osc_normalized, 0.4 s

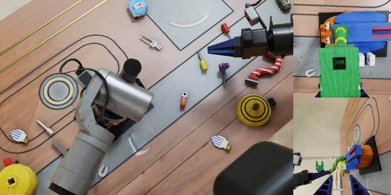R 426 -277 184, 64 75 -18, -4 -20 -98, 26. L 452 54 183, 26 1 -97, 6 -100 1, 18. Camera 142 183 1201, 26 -21 -94, -63 -78 0

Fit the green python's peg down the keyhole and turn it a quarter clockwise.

[0.000, 0.000, 0.000, 0.000, 0.000, 0.000, 0.52, 0.002, -0.004, -0.082, -0.001, -0.005, -0.003, 1.00]
